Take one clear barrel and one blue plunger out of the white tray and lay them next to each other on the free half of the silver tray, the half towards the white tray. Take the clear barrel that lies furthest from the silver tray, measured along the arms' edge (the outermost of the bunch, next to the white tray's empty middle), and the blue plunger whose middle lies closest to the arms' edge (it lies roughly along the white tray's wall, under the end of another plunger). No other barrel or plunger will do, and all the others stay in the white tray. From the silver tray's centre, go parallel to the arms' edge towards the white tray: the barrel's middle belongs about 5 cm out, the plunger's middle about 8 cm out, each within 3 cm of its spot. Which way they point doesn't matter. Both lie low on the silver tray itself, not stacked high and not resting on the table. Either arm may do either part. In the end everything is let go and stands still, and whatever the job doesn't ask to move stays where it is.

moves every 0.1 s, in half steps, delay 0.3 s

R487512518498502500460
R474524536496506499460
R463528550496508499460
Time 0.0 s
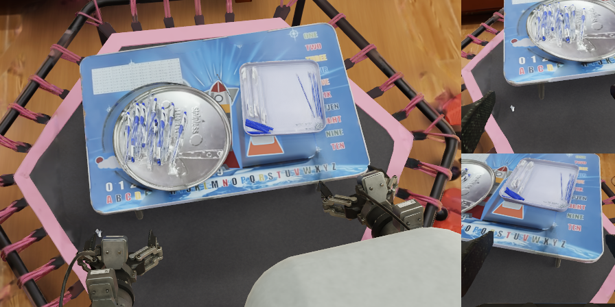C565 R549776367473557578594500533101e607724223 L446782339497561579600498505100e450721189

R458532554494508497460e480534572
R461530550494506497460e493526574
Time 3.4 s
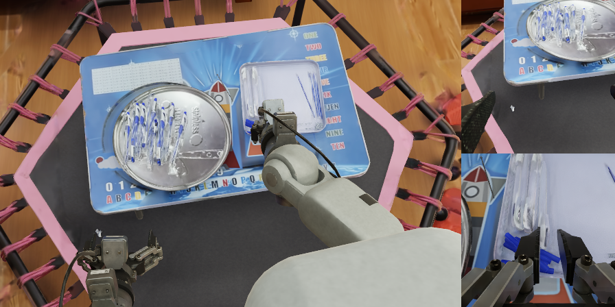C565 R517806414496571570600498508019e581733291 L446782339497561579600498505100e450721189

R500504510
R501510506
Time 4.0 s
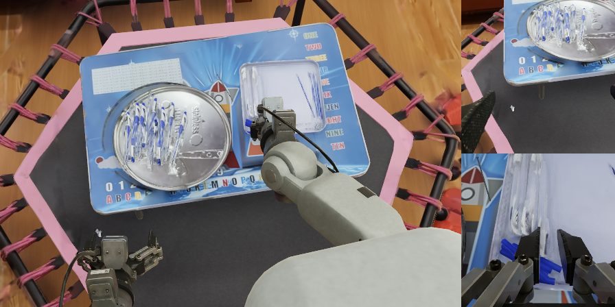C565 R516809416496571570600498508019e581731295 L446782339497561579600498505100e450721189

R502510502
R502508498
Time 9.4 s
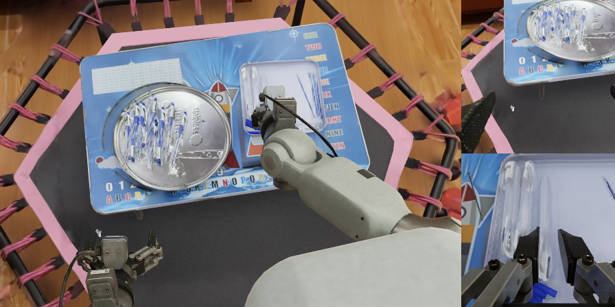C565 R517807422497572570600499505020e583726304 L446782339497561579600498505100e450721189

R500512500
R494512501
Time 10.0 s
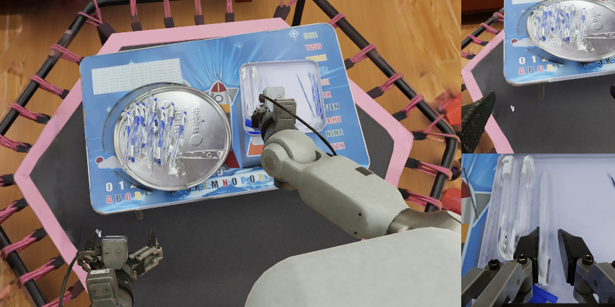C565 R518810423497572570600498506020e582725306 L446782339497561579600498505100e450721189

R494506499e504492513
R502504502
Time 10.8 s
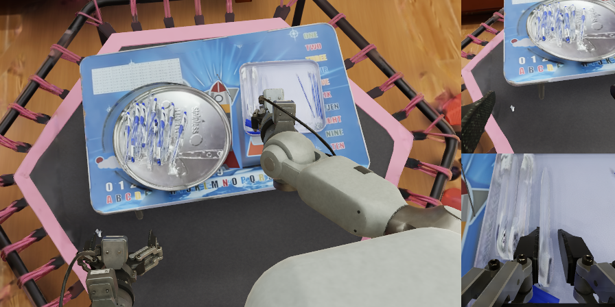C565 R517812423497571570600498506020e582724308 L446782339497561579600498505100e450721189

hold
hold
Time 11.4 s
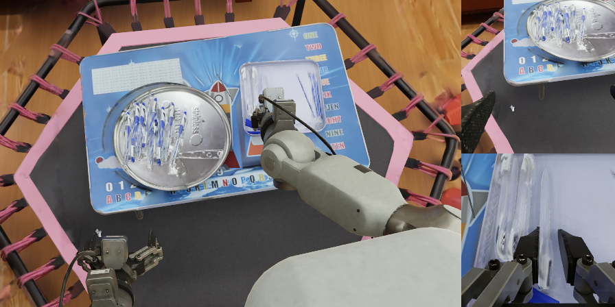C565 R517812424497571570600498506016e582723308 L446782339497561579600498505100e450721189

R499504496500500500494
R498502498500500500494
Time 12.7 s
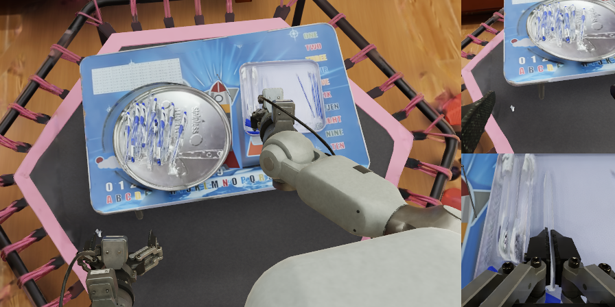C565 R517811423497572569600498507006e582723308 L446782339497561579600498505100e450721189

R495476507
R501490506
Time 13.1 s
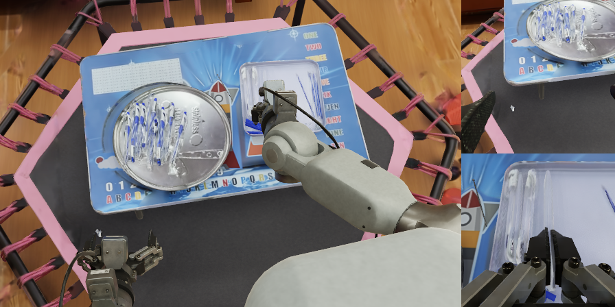C565 R517804423496572569600498507006e586723308 L446782339497561579600498505100e450721189

R501494506
R501494504
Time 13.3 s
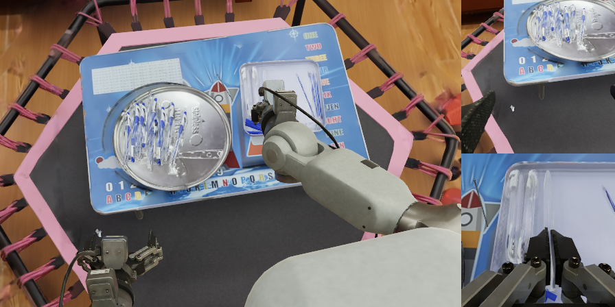C565 R517804423496572569600498507006e586723308 L446782339497561579600498505100e450721189

R499494504
R500496502
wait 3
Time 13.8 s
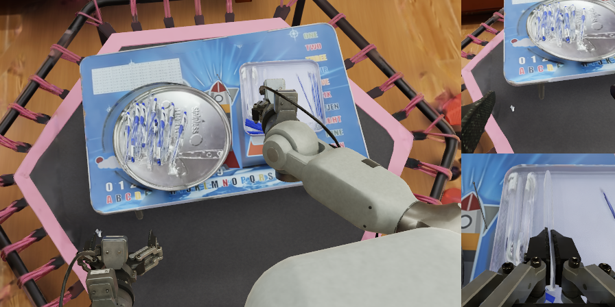C565 R517803424496572569600498507006e586723308 L446782339497561579600498505100e450721189

R476498486500502502494
R452496472499502504494
R428498459499500508494
R430502456499500508494
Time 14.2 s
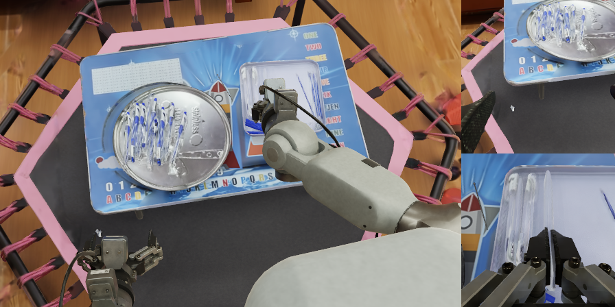C565 R517803424497572569600498506006e586723308 L446782339497561579600498505100e450721189

R432504456499500506494
R453504468
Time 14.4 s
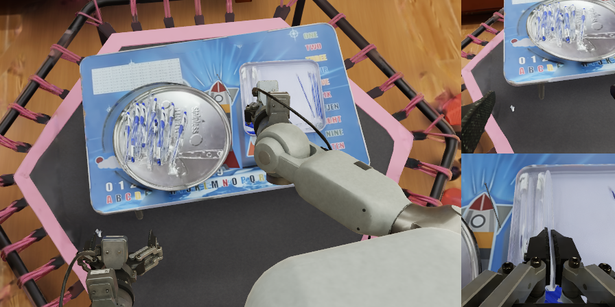C565 R512802421496572569600500506006e583724307 L446782339497561579600498505100e450721189

R452504470499498504494
R449506467499500506494e478502496
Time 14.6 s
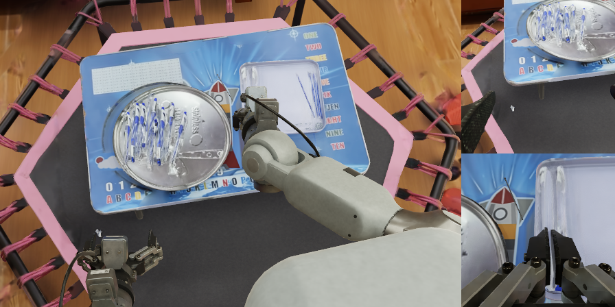C565 R505802417495572569600502505006e580725306 L446782339497561579600498505100e450721189

R432508456499500506494e470504497
R454506470
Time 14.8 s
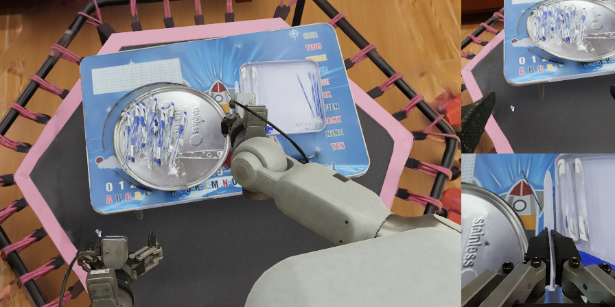C565 R500802414493572569600504506006e578726305 L446782339497561579600498505100e450721189

R456504474499500504494
R454508472499502504494
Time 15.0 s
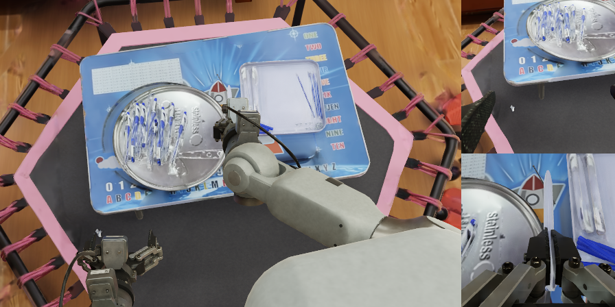C565 R495802411492572569600506505006e576726304 L446782339497561579600498505100e450721189

R445510464499500506494
R457512468e479498503
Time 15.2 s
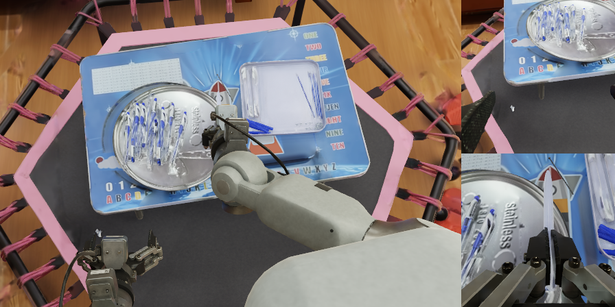C565 R490802408491572569600507505006e573726304 L446782339497561579600498505100e450721189

R475522480e486494508
R483522491502500500494
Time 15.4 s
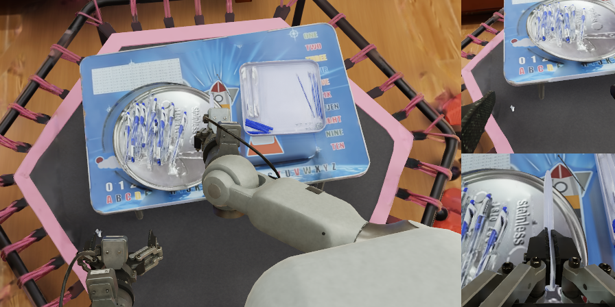C565 R485802406490572569599509505006e570727303 L446782339497561579600498505100e450721189

R485522491
R491522490500500502494
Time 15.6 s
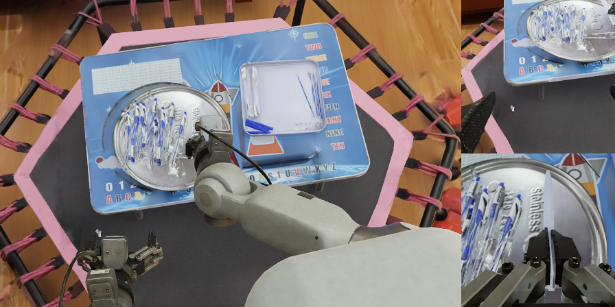C565 R481804403490572569599510504006e568727303 L446782339497561579600498505100e450721189

R491520490e497494508
R493518491e496492511
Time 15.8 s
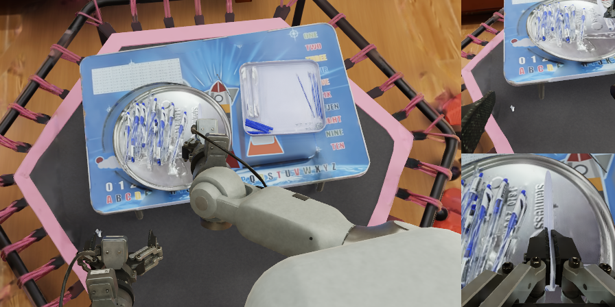C565 R480806402489571569599511504006e566726304 L446782339497561579600498505100e450721189

R492512497
R494512499
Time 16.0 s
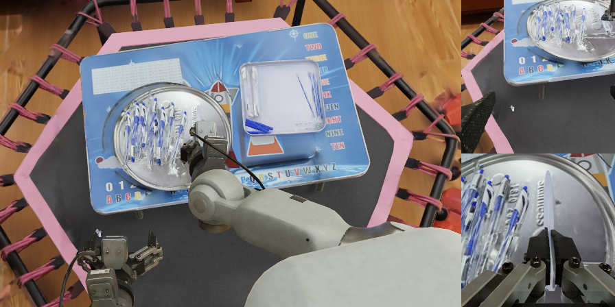C565 R479808401489572569599512504006e565726304 L446782339497561579600498505100e450721189

R494514497
R498508500500500502514
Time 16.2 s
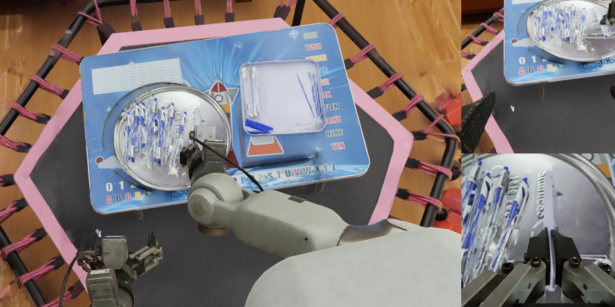C565 R479809401489572569599511504006e565726305 L446782339497561579600498505100e450721189

R498504500500500502513e503496507
R498500498500500500510
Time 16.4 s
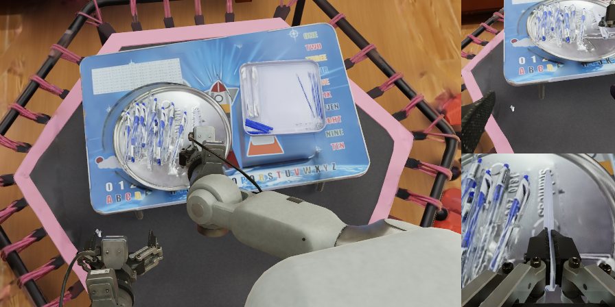C565 R478810401489572569599512504006e564726305 L446782339497561579600498505100e450721189

R500498502
hold
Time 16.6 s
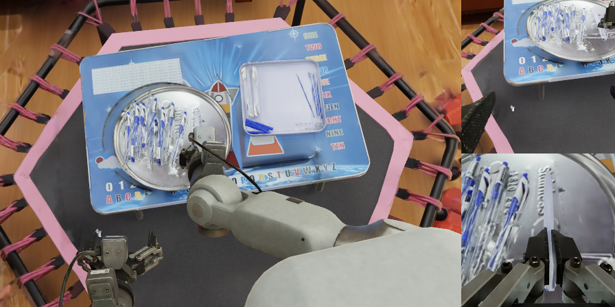C565 R478811400488572569599512504011e564725305 L446782339497561579600498505100e450721189

hold
hold
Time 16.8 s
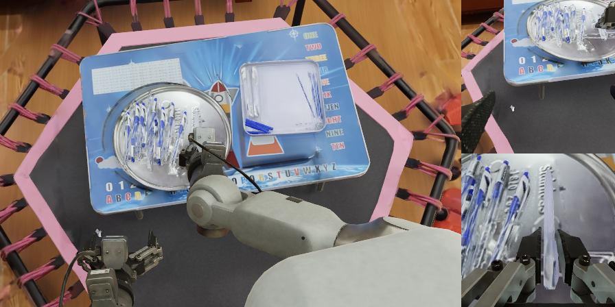C565 R478811400489572569599512504017e564725305 L446782339497561579600498505100e450721189

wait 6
R500482500
R500462500
R510452504496486499500
R519454505492472499500
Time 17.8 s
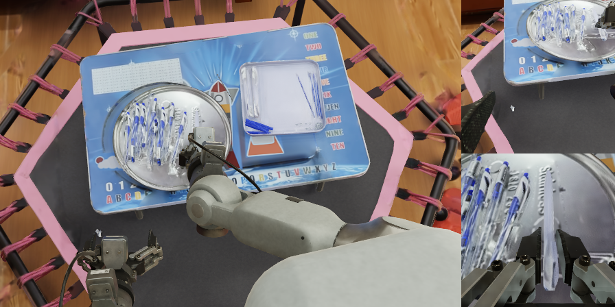C565 R478810400489572569599512504017e564725306 L446782339497561579600498505100e450721189

R532468514492468499492
R525480510492466499492
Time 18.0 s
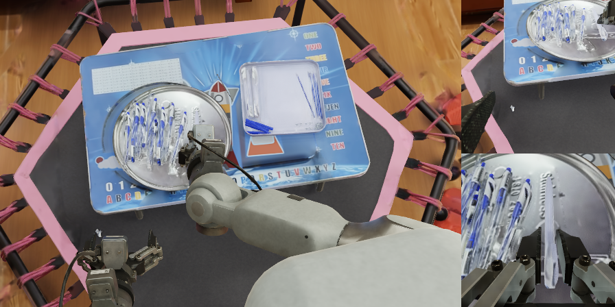C565 R478807400487573568599511506017e567724307 L446782339497561579600498505100e450721189

R525490506491464494494e560462539
R531496509491466492500e554458540
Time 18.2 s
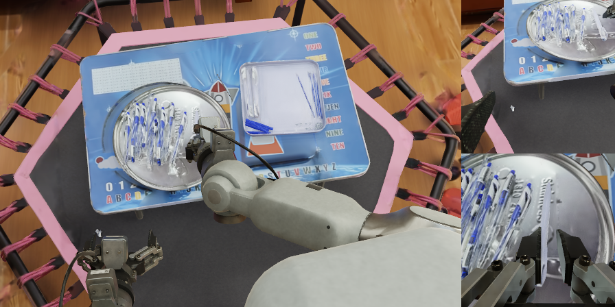C565 R480804400483574565598511514017e574723309 L446782339497561579600498505100e450721189

R530494513493466493500
R531498509493466493500
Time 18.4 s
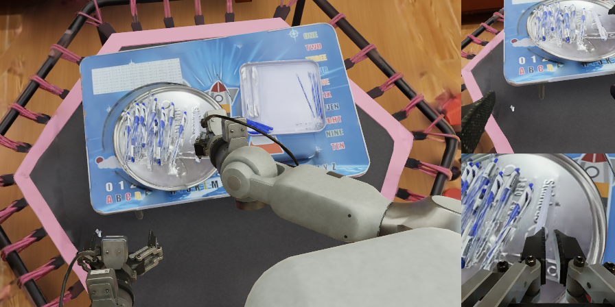C565 R482803401474577557595511529011e582720313 L446782339497561579600498505100e450721189

R534500512493466491500
R536502512494468489500
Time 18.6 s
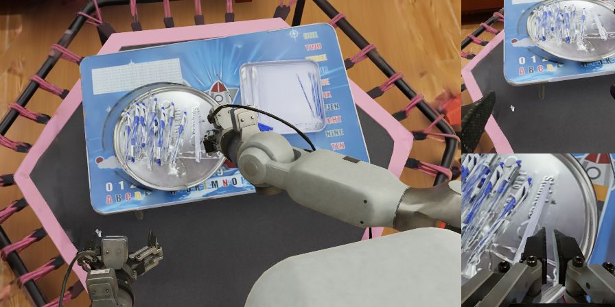C565 R485802401468580551591510541010e588715317 L446782339497561579600498505100e450721189

R538500515494468487500
R538502513494466487500e508436548
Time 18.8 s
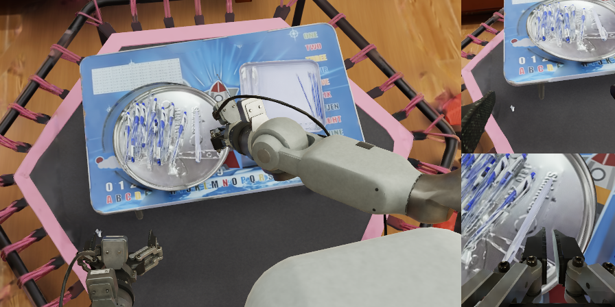C565 R487802401463582544585510552010e591711320 L446782339497561579600498505100e450721189

R538502515496466489500e500434549
R542502517498468487500
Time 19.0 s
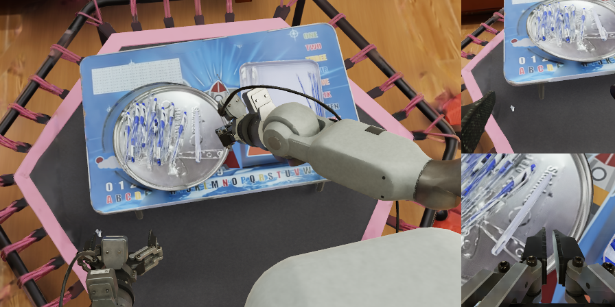C565 R489803401461584537578509562010e593706324 L446782339497561579600498505100e450721189

R542506515498468486500
R540506513498466486500
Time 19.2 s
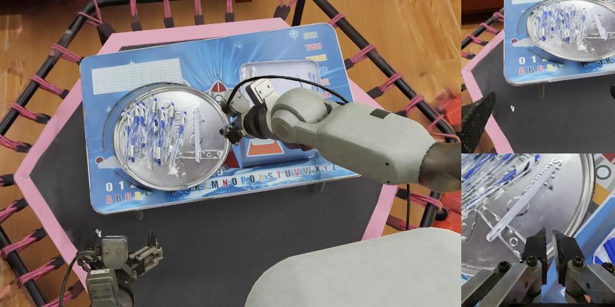C565 R491803401459587530569508571010e593701328 L446782339497561579600498505100e450721189

R536506514500466486500
R536506516500468488500
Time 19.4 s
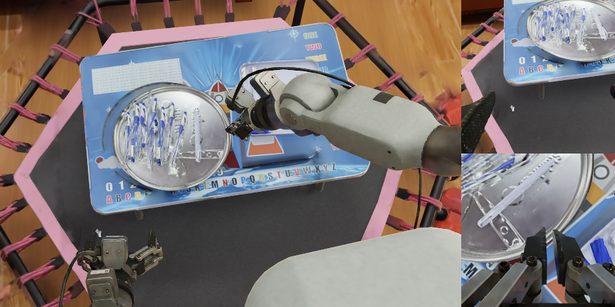C565 R495803402460588524560506580010e592695332 L446782339497561579600498505100e450721189

R534508514500468488500e459464524
R538508517502468486500e456468521
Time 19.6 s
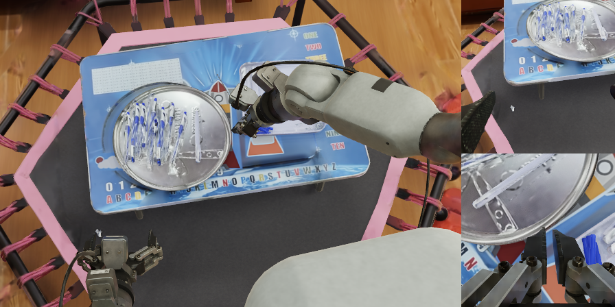C565 R498804402461590518549505587010e590692335 L446782339497561579600498505100e450721189

R538508517502470486500
R532506514502476488500
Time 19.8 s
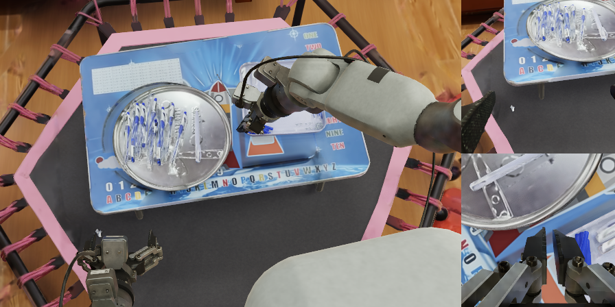C565 R500804402462592512538504592010e586688337 L446782339497561579600498505100e450721189

R526506513504480490500
R515504509503490494500
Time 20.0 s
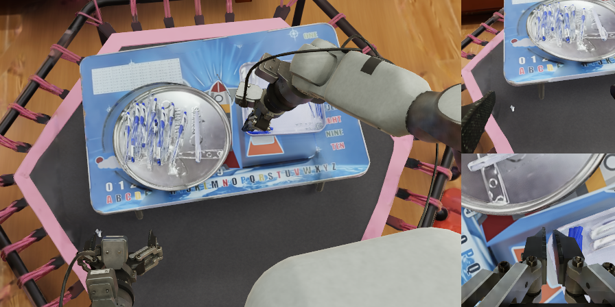C565 R503805403465593508527502596010e582685339 L446782339497561579600498505100e450721189

R513504506501490496500
R513506504501486494500
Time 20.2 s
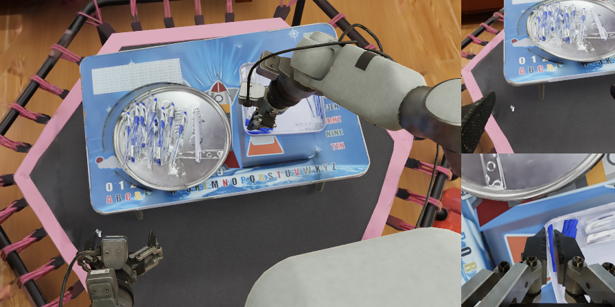C565 R506806404467594506518500598010e579684340 L446782339497561579600498505100e450721189

R519506507503484494500
R519506507503484494500
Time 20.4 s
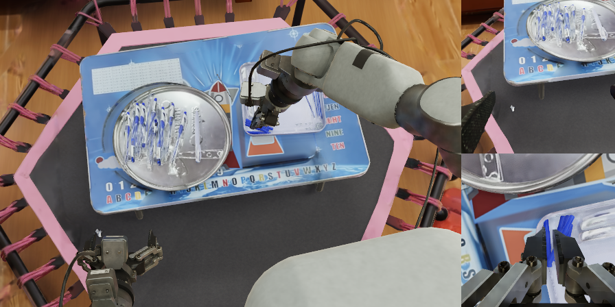C565 R507806404469595505514499599010e577684340 L446782339497561579600498505100e450721189

R515504507501492496500
R504502503
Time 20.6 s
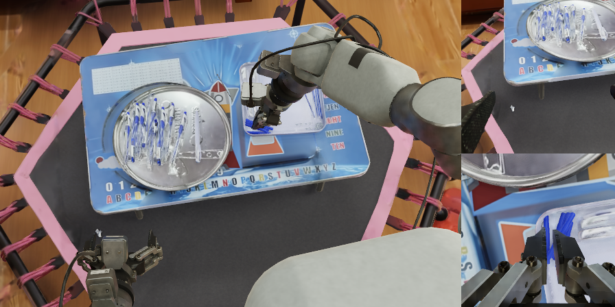C565 R508806404470595504508499600010e575684340 L446782339497561579600498505100e450721189

hold
R502504498
